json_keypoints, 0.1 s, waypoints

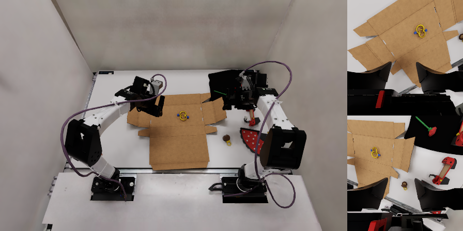R 348 -273 166, 53 34 -78, 21 -94 -27, 79. L 340 124 149, 48 -36 -80, -47 -87 11, 79. Camera -209 2 946, 54 2 -84, 1 -100 -2
{"right": {"points": [283.8, -313.9, 259.0, 337.1, -226.4, 179.4, 357.9, -319.5, 152.6]}, "left": {"points": [283.1, 167.2, 245.3, 316.7, 80.5, 154.6, 363.9, 167.4, 143.6]}}

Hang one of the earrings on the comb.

{"right": {"points": [299.4, -290.7, 239.2, 336.3, -195.1, 161.9, 379.6, -272.2, 140.7]}, "left": {"points": [302.1, 160.6, 230.1, 330.0, 67.0, 146.9, 386.5, 137.5, 136.2]}}
